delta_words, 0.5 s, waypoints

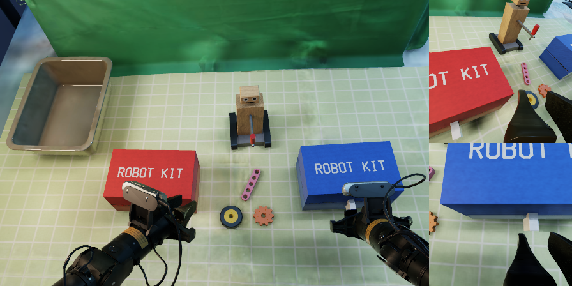R 238 775 247, -2 85 53, 100 1 2, 34. L -121 698 256, 50 53 68, 86 -22 -46, 29. Camera 851, -7 87 49, 100 8 0

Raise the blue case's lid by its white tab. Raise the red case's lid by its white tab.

R right 0 tipaway 0 open 1 L left 94 down 77 near 3 tipnear 20 ccw 21 tipleft 19 open 5
